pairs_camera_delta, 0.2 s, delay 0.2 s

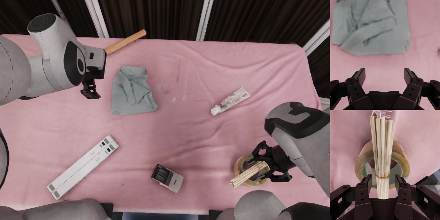R 309 196 759, -36 51 78, 51 81 -30, 42. L -244 -86 830, 13 36 92, -1 93 -36, 70. Camera 853, 1 -36 -93

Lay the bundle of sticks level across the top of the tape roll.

R: position x=+2 y=-17 z=-36 rotation rx=+0.1 ry=-0.1 rz=-0.1 grip=+10 | L: grip=-1
